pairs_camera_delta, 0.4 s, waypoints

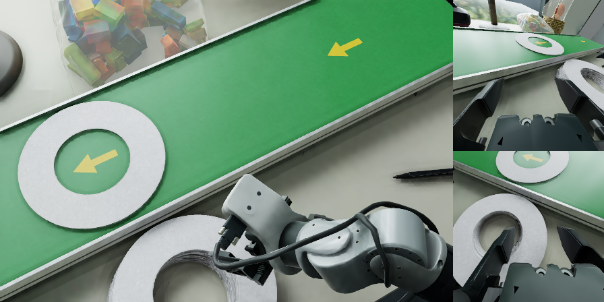R 4 102 653, -63 -1 77, 54 -72 43, 65. L -239 193 608, 7 -68 73, 98 -8 -17, 83. Camera 673, 0 -51 -86

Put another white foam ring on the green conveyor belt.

R: position x=+6 y=+5 z=+5 rotation rx=-0.4 ry=+0.2 rz=+0.1 grip=+1 | L: position x=+0 y=+0 z=+0
